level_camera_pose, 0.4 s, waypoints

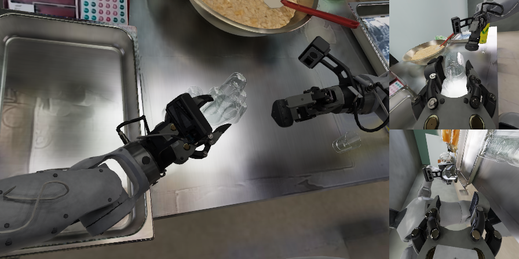R 306 474 282, -95 23 -20, 19 96 19, 74. L 170 475 253, 77 -6 64, 64 16 -75, 47. Camera 704, 24 88 41, 96 -26 0
R576619321405523480519596519074 L542619313577494564564516425047

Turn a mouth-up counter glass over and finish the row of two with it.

R603628324417555491546576546078 L542622322571538559560512421041
